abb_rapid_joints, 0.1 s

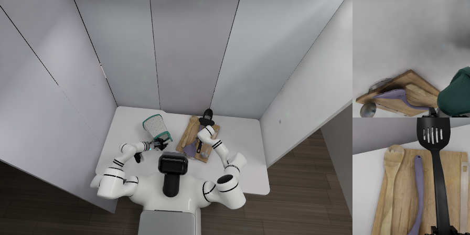R joints 43 106 -107 -83 -154 -89 234, 429 -182 114, 34 -3 -94, -22 -97 -5, 21. L joints -6 -109 103 106 131 61 41, 367 69 146, 47 -57 -67, 83 55 12, 18. Camera -186 -24 1324, 54 2 -84, 7 -100 2
T_ROB_R: MoveAbsJ [42.9,106.2,-106.6,-83.5,-153.6,-88.8,234.4], vmax, fine, tool0;
T_ROB_R: g_MoveTo 20.9;
T_ROB_L: MoveAbsJ [-5.9,-109.3,102.9,106.3,131.3,60.6,40.6], vmax, fine, tool0;
T_ROB_L: g_MoveTo 18.0;

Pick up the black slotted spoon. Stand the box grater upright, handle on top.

T_ROB_R: MoveAbsJ [40.3,105.1,-107.4,-88.3,-154.0,-88.4,233.3], vmax, fine, tool0;
T_ROB_R: g_MoveTo 0.0;
T_ROB_L: MoveAbsJ [-9.8,-107.3,98.7,104.9,125.3,64.1,37.5], vmax, fine, tool0;
T_ROB_L: g_MoveTo 0.0;
